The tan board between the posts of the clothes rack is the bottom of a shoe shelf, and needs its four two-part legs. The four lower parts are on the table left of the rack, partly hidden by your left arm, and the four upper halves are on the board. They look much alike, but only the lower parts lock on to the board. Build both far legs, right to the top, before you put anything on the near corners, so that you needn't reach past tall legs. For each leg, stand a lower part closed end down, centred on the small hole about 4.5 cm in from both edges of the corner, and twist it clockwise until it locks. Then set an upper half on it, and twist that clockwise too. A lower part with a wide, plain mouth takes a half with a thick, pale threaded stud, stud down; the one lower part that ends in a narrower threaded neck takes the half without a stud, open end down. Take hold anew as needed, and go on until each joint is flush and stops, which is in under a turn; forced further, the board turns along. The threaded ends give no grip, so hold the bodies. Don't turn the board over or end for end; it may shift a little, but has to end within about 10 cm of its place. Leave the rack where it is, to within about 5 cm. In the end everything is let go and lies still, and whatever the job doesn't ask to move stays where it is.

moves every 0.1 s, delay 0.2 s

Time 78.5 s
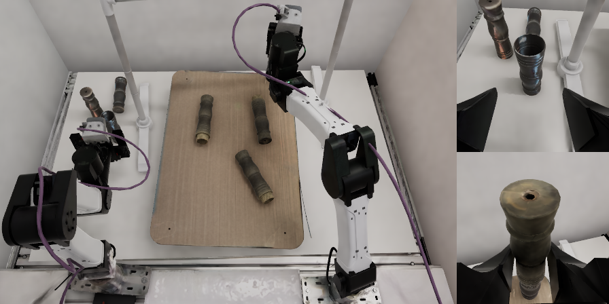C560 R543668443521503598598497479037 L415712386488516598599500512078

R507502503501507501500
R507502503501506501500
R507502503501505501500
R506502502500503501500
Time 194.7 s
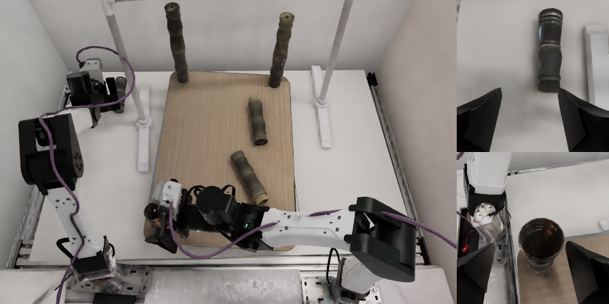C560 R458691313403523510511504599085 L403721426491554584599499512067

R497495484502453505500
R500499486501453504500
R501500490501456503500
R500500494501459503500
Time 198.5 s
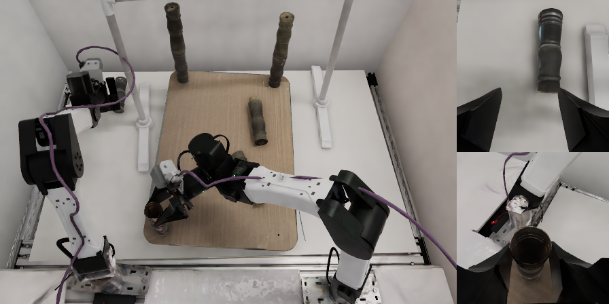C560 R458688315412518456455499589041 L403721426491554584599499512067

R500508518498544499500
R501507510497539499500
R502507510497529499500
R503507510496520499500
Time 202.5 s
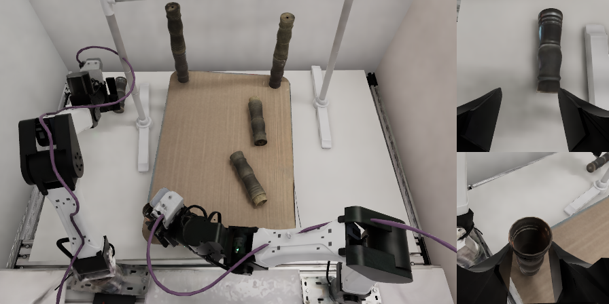C560 R458690318420521557558499581041 L403721426491554584599499512067

R500490507501510505500
R499490507502507505500
R499490506502506504500
R498490506502506504500
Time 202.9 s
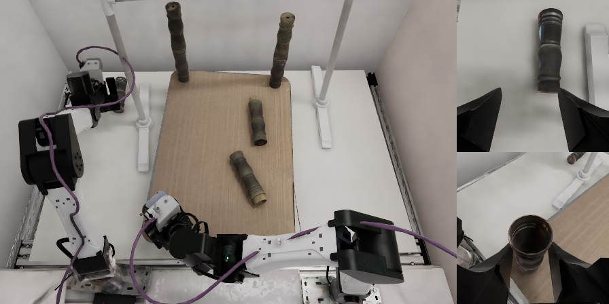C560 R459691318429522567569498573040 L403721426491554584599499512067

R498490505502505504500
R498490504502504504500
R498491503502502503500
R498491502501501503500
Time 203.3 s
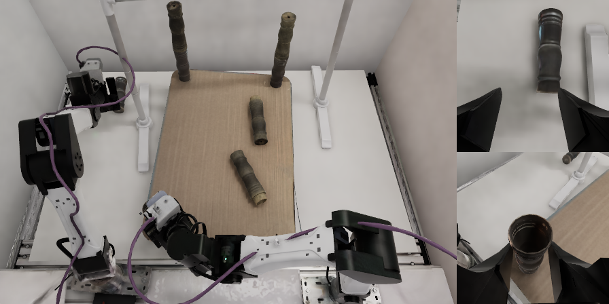C560 R459691319432522570571498570040 L403721426491554584599499512067

R497491500501500503500
R497492499501499503500
R496492499500498503500
R496492498500498503500
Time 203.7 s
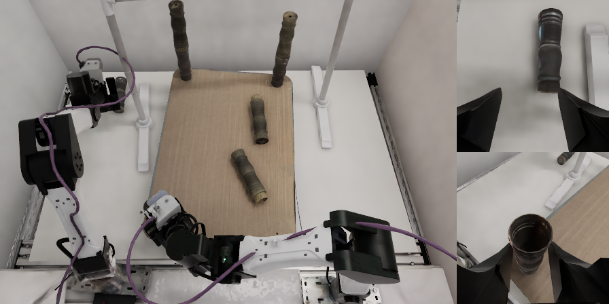C560 R459691320434521572573497568040 L403721426491554584599499512067

R496492498500498503500
R496492498500498503500
R496492498500498503500
R496493498500498503500
R496493498500498503500
R497493498500498502500 L507516508488501499500
R497493499500498502500 L514532517476501498500
R497493499500498502500 L519539529470502498500
R497493499 L522545529468503498500
R497493499 L516548513471502498500
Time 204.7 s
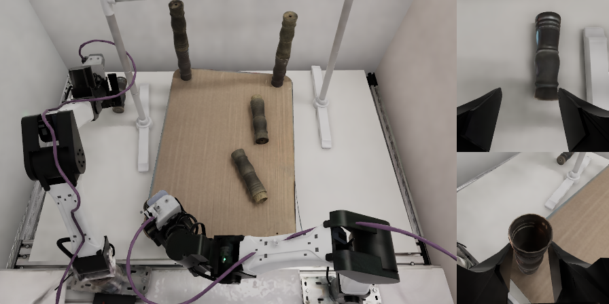C560 R459691320434521572574497568040 L405722433492559580599500510067

R497493499 L507546501475500498500
R497494499 L499540493480499499500
R497494499 L497533494484499499500
R497494499 L496523496489499500500
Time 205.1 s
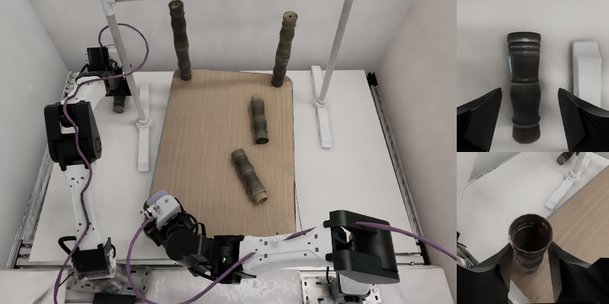C560 R459691320434521572573497568040 L410731443496573569600499506067

R497494499 L496516498492499500500
R497494499 L496512496494499500500
R498494499 L496508496495499500500
R498494498 L496508495496499500500
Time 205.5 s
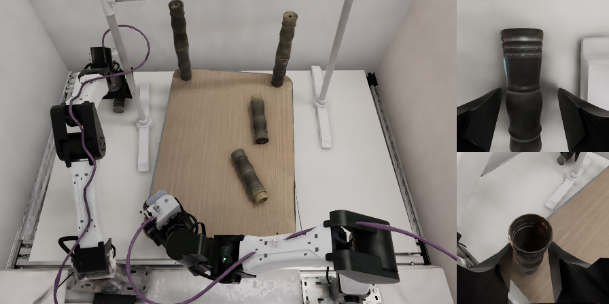C560 R459691320434521572573497568040 L410738444497579561600499507067

R498494498 L496508495496499500500
R498495498 L497508496496499500500
R498495498 L497508496497499500500
R498495499 L497507496497499500500
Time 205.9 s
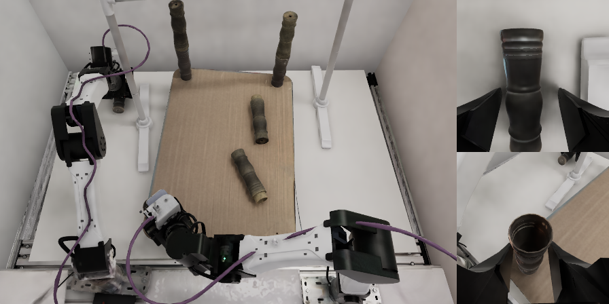C560 R459691320434521572573497568040 L410738444497580560600499507067

R498495499 L498506496
R499495499 L499503498
R499495499 L499502499
R499495499
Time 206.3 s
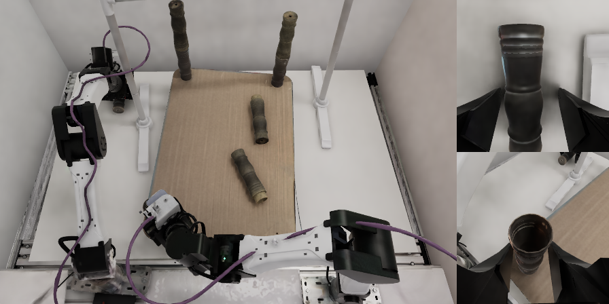C560 R459691320433521572573497569040 L410739443497581559600499507067

R499495499 L499502499
R499495499
R499495499
R499495499
R499495499
R499495499
R499496499
R499496499500500502540 L500501499500500500460
R499496499500500502540 L500501499500500500460
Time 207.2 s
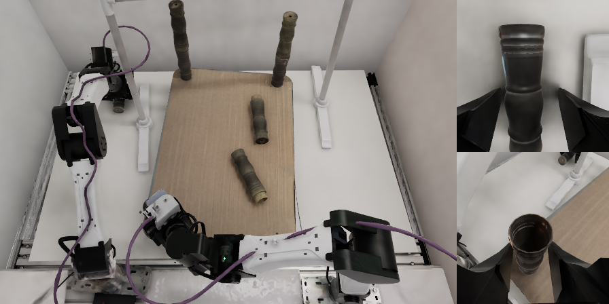C560 R459691320433521571573496569040 L410739443497581558600499507067

R500499499500500501532 L500501499500500500460
R504521499499500494500 L501502499499501500465
R505538499499500488500 L501502499499501500465
R505541499499500487500 L501501499499501500465
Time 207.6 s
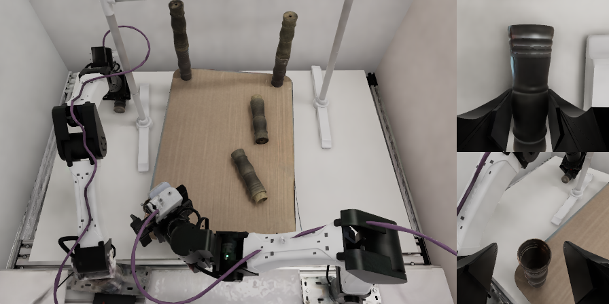C560 R457679320431511572573506569079 L410739443496581558600500508037

R505539499499500487500 L501501499
R524508486499501495500 L500450509511501501490
R542470474499503505500 L499399519522501502490
R558456477498505509487 L496391506523500503490
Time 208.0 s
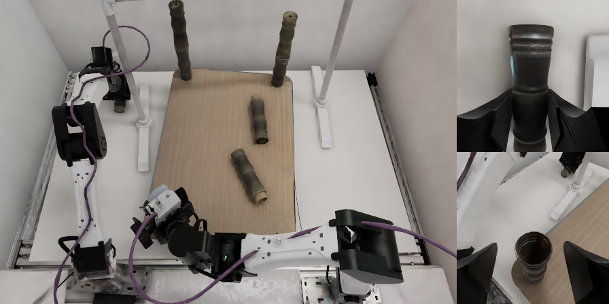C560 R458686320432516572573501569080 L410739443496581558600500508037

R563448483497506513487 L494384496524499503490
R568465506495510509490 L490406475520498503490
R570492522494512501500 L486435461516498502490
R569507529493512496500 L483463450510497501490
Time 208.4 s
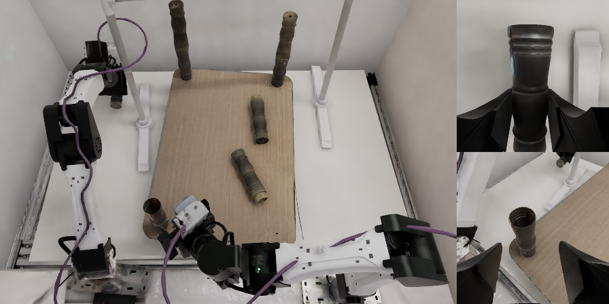C560 R473676313432514572573506568068 L410725439495577563600500508037

R571509533493513495500 L481477446507497501490
R570506531493512495500 L483476449508497501490
R568505528493510495500 L486469451510498502490
R566508526492508494500 L486470454511498502490
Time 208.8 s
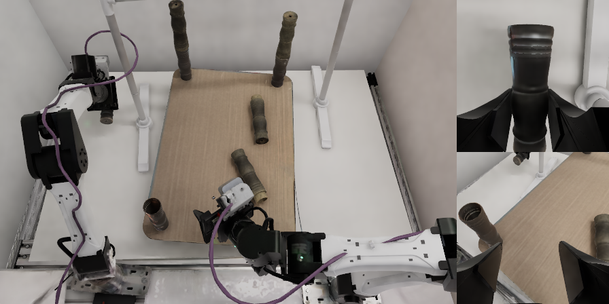C560 R494675321442518579581508558067 L406724418493580560599500512037

R565511525492507493500 L485475457511499502490
R563513523491506492500 L486496462508499501490
R560513522491505492500 L487515466504499500490
R556516523490504490500 L492521482505500500490
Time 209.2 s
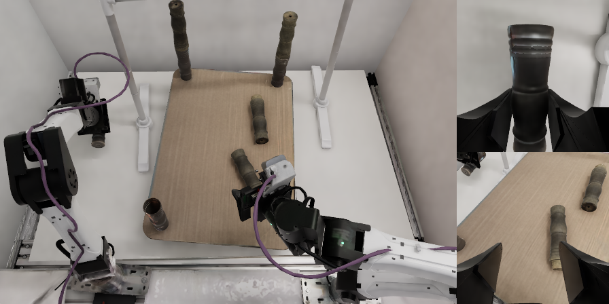C560 R516674332453524585588509546067 L403725397491582557599501515037

R553518525489503488500 L495518497507501501490
R554512525490502490500 L497510510509501502490
R553504525491501492500 L497508516510501502490
R554491525495502496500 L498506513508501501490
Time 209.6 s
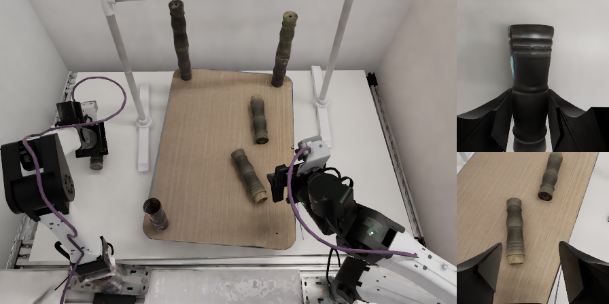C560 R537678342467535588594506533067 L401736385491585552598500517037

R553480526498501498500 L498503511507501501490
R552478527499502498500 L499501508505501500490
R553481528499502497500 L500501505504501500490
R544485525499501497500 L500501503503501500490
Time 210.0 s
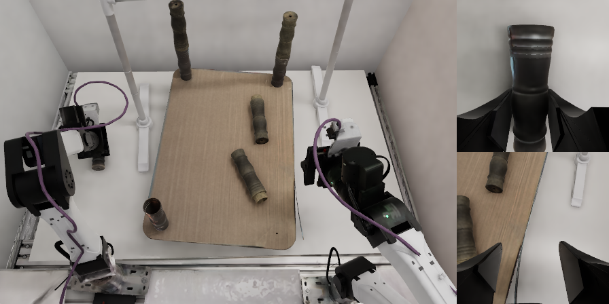C560 R559681352483546587598503518067 L401739387490583555599500517037

R538486521499500497500 L501501502
R524486515501499498500 L501501502
R516485512503498498500 L501501502
R506482507505497498500 L501501502
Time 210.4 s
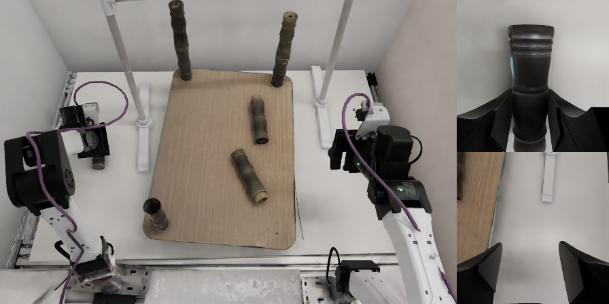C560 R575682358492553584600502508067 L401739388490582556599500517037

R501480506506497498500
R500479506506497499500
R499480506506497499500
R499480506506497499500
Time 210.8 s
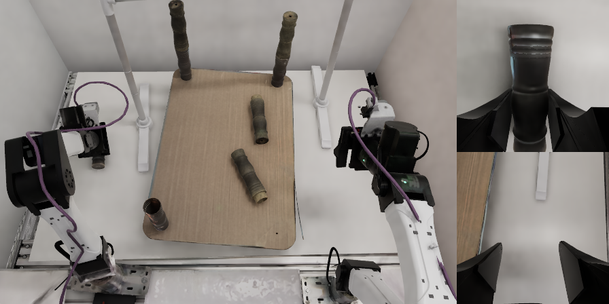C560 R579683360493556582600501507067 L401739389490581558599500517037

R500481505506498499500 L501501498
R500482505506498499500 L501501498
R500488503504499500500 L501501498
R500493502 L501501498
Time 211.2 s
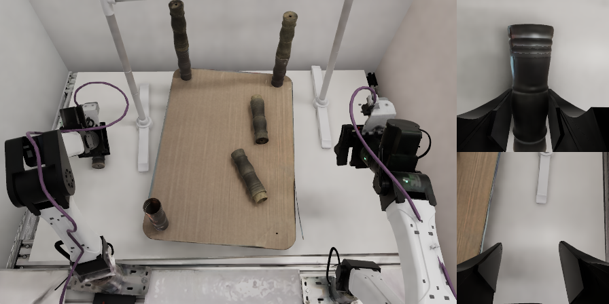C560 R579681361492555583600501509067 L401739389490581558599500516037

R500495501 L501501498
R500497501 L501501498
R501497501 L500501498
R501497501
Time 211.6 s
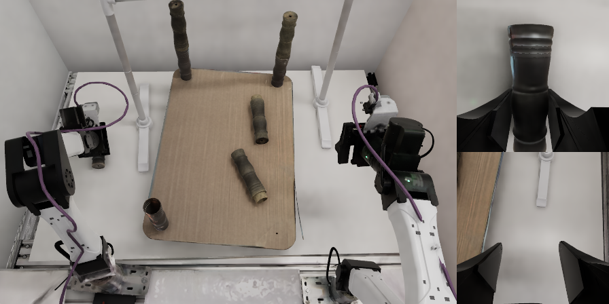C560 R579679361491553584599501510067 L401739389490581558599500516037

R500498501
hold
hold
hold
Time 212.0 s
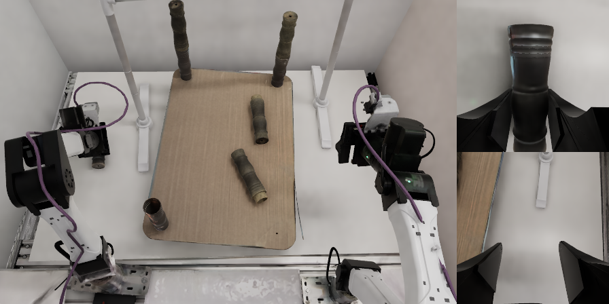C560 R579679361491552585600501510067 L401739389490581558599500516037

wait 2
L500501498499500500531
L500501498499500500531
L500501498499500500529
L502500499
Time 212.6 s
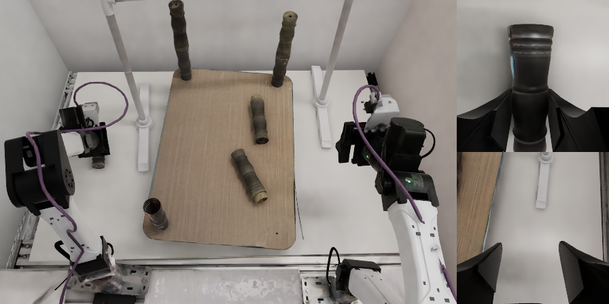C560 R579678361491552585600501510067 L401739389490581558599500516050

L503500500
L503501500
hold
L502490493491500498500
L503479486482500497500
L502476490474501496500
